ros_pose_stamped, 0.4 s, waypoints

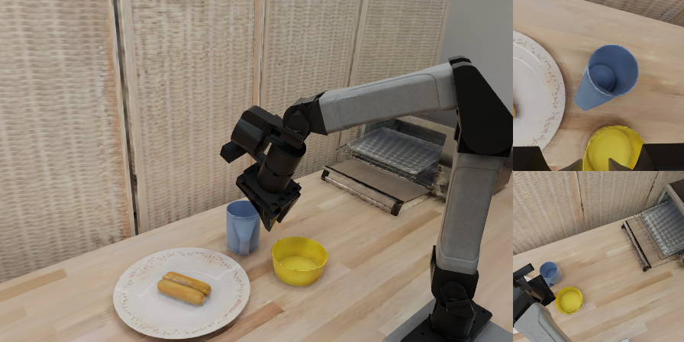R 313 138 134, 48 -9 -87, 15 -97 18, 29. Camera -177 596 557, 70 -58 -42, -62 -78 4
pose: {position: {x: 0.3135, y: 0.1384, z: 0.1342}, orientation: {x: 0.964, y: 0.094, z: 0.241, w: 0.070}}
gripper: {position: 0.0292}

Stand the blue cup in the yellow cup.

pose: {position: {x: 0.3585, y: 0.1049, z: 0.1721}, orientation: {x: 0.975, y: 0.069, z: 0.210, w: 0.029}}
gripper: {position: 0.0344}
